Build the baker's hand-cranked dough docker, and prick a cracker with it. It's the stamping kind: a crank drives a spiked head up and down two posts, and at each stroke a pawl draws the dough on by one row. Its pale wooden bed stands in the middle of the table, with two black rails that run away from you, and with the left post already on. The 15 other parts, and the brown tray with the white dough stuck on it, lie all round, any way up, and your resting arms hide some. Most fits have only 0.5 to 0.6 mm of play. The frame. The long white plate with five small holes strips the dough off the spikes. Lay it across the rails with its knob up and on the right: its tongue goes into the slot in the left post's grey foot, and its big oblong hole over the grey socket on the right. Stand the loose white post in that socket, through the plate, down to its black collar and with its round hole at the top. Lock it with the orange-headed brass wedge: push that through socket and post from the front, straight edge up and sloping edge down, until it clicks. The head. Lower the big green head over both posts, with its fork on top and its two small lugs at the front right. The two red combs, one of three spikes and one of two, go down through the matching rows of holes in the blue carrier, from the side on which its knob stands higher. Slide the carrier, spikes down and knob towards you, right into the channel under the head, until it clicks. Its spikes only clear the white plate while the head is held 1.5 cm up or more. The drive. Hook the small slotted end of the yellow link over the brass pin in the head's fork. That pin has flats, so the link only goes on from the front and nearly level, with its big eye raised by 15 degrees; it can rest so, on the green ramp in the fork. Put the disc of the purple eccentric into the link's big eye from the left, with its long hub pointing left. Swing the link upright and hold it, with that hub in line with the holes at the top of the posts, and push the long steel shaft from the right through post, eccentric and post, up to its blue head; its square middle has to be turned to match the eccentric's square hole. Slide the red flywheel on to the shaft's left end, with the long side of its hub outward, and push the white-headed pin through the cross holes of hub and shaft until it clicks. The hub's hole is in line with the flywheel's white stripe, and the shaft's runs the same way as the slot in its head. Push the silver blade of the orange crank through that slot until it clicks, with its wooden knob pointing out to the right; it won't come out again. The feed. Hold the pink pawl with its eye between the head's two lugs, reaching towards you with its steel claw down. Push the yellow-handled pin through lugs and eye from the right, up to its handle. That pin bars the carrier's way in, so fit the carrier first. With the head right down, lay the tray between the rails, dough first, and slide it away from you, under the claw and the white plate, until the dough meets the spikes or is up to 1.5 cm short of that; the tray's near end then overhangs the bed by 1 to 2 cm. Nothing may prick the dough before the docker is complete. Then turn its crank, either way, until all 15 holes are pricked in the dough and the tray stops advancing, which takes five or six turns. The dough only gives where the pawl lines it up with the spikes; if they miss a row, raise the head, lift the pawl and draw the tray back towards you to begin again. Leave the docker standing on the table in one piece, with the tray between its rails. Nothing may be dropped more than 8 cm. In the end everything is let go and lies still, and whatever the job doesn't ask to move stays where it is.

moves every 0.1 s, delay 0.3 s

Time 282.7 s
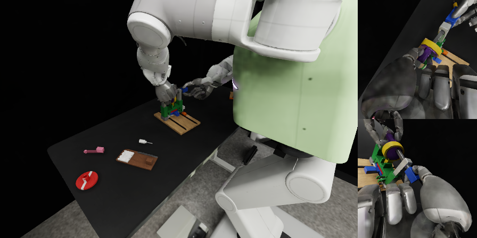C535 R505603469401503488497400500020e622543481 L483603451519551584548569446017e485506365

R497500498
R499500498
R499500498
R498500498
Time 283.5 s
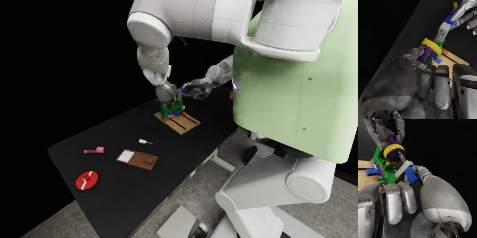C535 R504603467401503488497400500020e621544480 L483603451519551584548569446017e485506365

R500500500
hold
hold
hold
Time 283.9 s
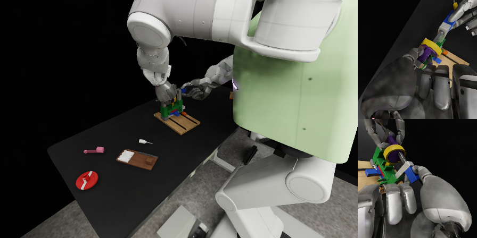C535 R503603467401503489497400500020e620544480 L483603451519551584548569446017e485506365

L501499500500500500514
L501499500500500500510
L501498499500500499513
L501497500500500500510
L500495497500500500505
L499493494
L498490492
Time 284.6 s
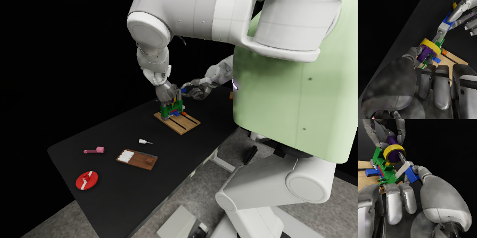C535 R503603467401503489497400500020e620544480 L483603450519552583548569446028e485505364

L498488491
L500484490
L503481489
L499476481500503505500
